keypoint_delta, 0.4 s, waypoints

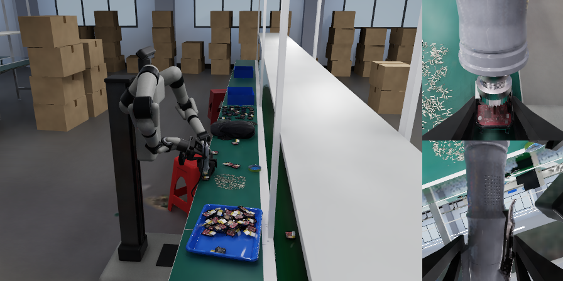R -30 661 1634, 93 36 3, 10 -34 94, 49. L -27 807 1682, -7 53 -85, -100 0 9, 35. Camera 819, 0 34 94, 100 0 0

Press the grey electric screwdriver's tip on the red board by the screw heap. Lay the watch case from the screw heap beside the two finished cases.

R500503501503493522498510478 L499501501511501499489502501
